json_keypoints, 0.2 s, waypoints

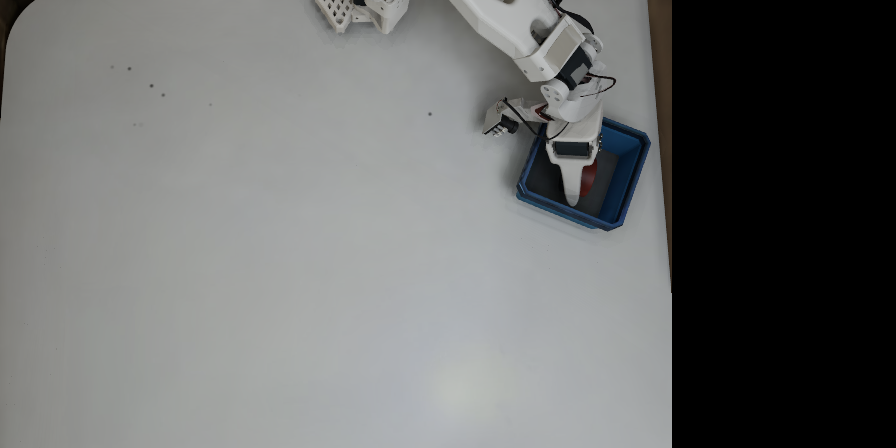R 197 224 30, 29 34 -90, -94 30 -19, 50. Camera 385 -35 723, -19 -1 -98, 3 100 -1
{"arm": {"points": [163.0, 183.9, 137.7, 230.0, 213.7, 36.5, 164.6, 234.7, 23.5]}}

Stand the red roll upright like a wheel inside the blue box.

{"arm": {"points": [149.3, 170.7, 184.7, 215.7, 200.8, 83.3, 150.9, 221.4, 70.6]}}
